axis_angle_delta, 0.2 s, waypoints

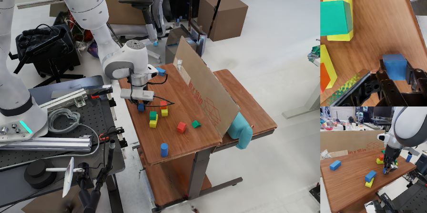R 475 10 24, 0 0 -100, -92 40 0, 30. Camera 346 -739 837, 19 65 -73, 96 -29 -1

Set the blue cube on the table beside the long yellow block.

position: -0.2 0.0 0.0; gripper: 0.0
